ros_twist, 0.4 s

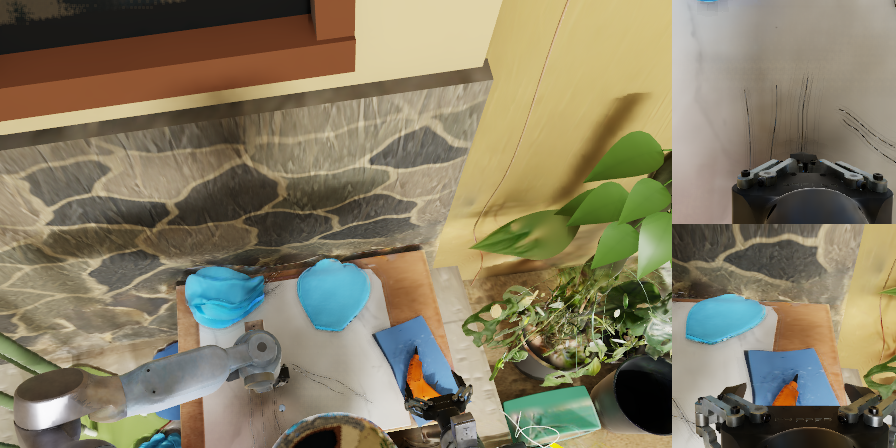R 295 -222 108, 80 10 -59, 13 -99 1, 103. L 322 132 23, 1 -1 -100, 10 -100 1, 1. Camera 22 -5 1384, 47 -3 -88, -9 -100 -1

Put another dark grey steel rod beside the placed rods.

right_twist: {linear: {x: 0.000, y: 0.000, z: 0.000}, angular: {x: 0.00, y: 0.00, z: 0.00}}
right_gripper: {position: 0.103}
left_twist: {linear: {x: -0.004, y: 0.008, z: -0.017}, angular: {x: 0.00, y: 0.00, z: 0.00}}
left_gripper: {position: 0.000}
